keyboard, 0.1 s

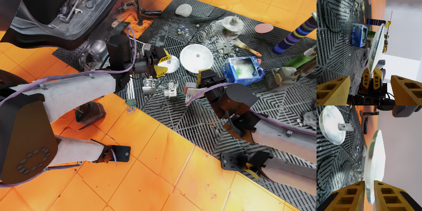R 162 369 255, -26 17 95, -5 -99 16, 11. L 23 358 298, 94 21 26, 16 -97 18, 54. Camera 554, -3 95 31, 100 3 0

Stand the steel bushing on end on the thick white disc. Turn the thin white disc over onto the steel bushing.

R> d1 r2 w1 x11 L> r1 s1 i1
